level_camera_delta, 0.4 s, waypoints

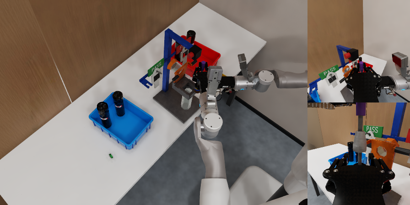R 188 945 713, -100 0 -1, -1 -1 100, 43. L 186 840 715, -2 0 100, 100 0 2, 15. Camera 1183, 0 84 55, 100 0 0

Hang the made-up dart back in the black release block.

R495501499500500500501 L500500500500500500485
